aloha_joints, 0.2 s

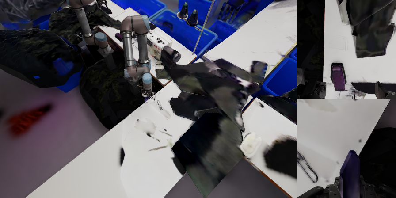R joints -34 -105 138 -123 -90 -154, -74 -615 114, 0 0 -100, -50 87 0, 37. L joints 137 -81 94 -80 -117 133, 301 610 257, 10 -57 -82, 98 17 -1, 87. Camera -502 -1123 1360, 30 34 -89, 74 -67 -1
[2.387, -1.412, 1.633, -1.398, -2.044, 2.316, 1.00, -0.600, -1.826, 2.402, -2.154, -1.579, -2.685, 0.42]

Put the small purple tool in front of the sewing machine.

[2.387, -1.412, 1.633, -1.398, -2.044, 2.316, 1.00, -0.305, -1.866, 2.452, -2.164, -1.579, -2.712, 0.00]
